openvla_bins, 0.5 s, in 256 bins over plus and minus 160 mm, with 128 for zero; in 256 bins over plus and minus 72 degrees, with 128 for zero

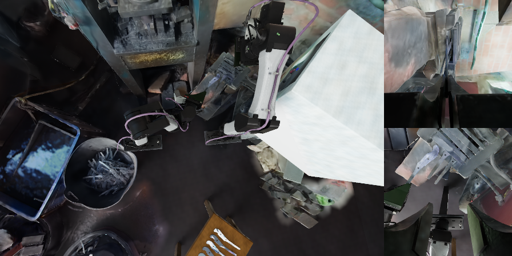R 208 -271 650, -10 -28 96, 99 -8 8, 49. L 61 -186 825, 34 -89 30, 15 -26 -95, 3. Camera 1335, 5 -17 -98

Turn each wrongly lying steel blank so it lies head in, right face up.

128 128 128 128 128 128 145 156 86 139 135 134 126 0
